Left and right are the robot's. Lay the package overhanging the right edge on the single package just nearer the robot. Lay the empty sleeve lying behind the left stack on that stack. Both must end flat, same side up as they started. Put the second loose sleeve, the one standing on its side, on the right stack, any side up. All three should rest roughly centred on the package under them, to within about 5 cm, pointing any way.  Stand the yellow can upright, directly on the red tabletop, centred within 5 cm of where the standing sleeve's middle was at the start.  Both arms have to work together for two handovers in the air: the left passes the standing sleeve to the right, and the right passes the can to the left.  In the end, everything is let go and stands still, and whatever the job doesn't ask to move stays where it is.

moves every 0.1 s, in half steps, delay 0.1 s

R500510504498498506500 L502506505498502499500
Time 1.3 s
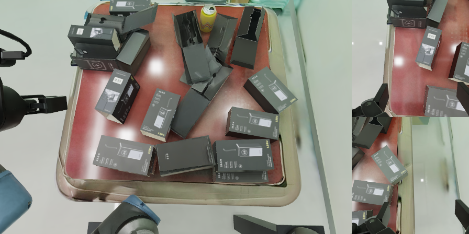C572 R622615293500588547600501498088 L424615295499589546600500502087

R500520511497496512500 L503514512
R502548525493494527500 L507534529492506499500
R502570536490490539500 L511548541488508497500
R506596548486486553500 L514566554483512495500
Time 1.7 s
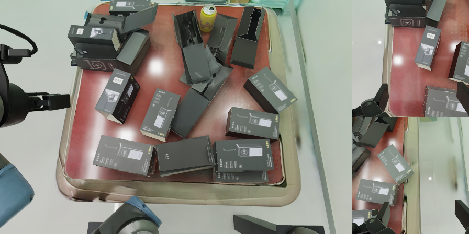C572 R622620296489589544599512501088 L425618298500590544600500500087

R505606554486484559500 L515572561483512495500
R507612560483484565500 L516576564483514495500
R505612559483484565500 L518576566483514495500
R505612559483482565500 L516574565483514495500
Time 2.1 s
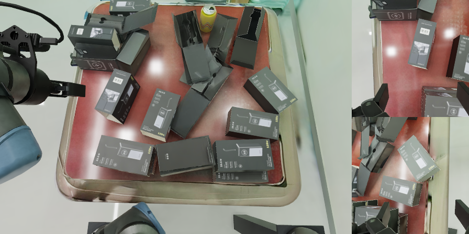C572 R622639306452582533587548508088 L428632309507594533600496492087

R507608560486482564500 L518574566483514495500
R507608560483484565500 L518574564483514495500
R508606558483484565500 L518574566483514495500
R509602556485484561500 L516574565482514497500
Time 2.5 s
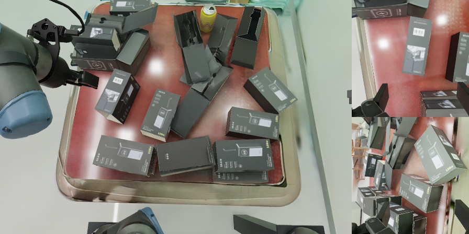C572 R623659316420558518560580509088 L431646321513597522598491483087

R510596554487484557500 L516574565482514497500
R507588549487488551500 L518574566483516495500
R507580544489488547500 L518576566483514495500
R505572539491490542500 L518576566483514495500
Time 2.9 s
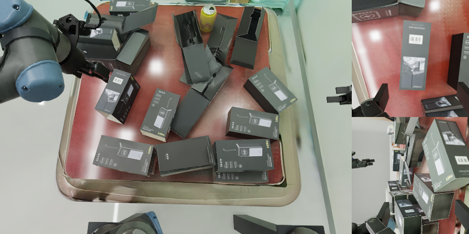C572 R624676326404527506527596505088 L434659333517598509596486476087

R506568537492490538500 L516576564482514497500
R503568528492492529500 L514568558484514496500
R501570522494494524500 L515560552486512496500
R498574510496496514500 L510542537491508496500
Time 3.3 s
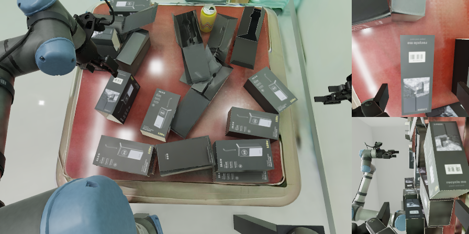C572 R626689332400505499505600501088 L437673344520598497593480470087

R495576507499498506500 L508528527492506499500
R496570500 L502512512
R495564502 L502506505
R496546500
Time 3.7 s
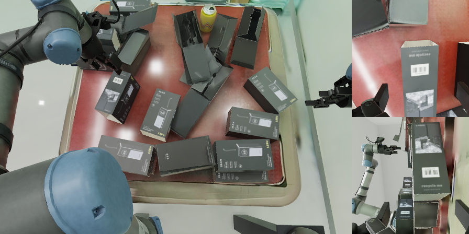C572 R625700333400500498500600501088 L438677348521598492592478468087

R496530500
R498512499
R498506499
hold
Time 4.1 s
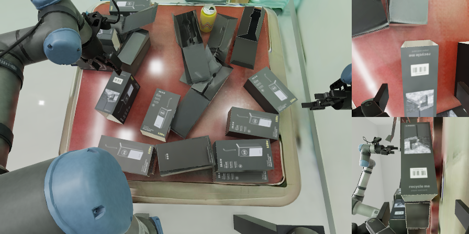C572 R625706333400500498500600501088 L438678348521598492592478468087

hold
R494502499 L503508499
R489502500 L503516497
R477500499 L509536495
R468494499 L511552494
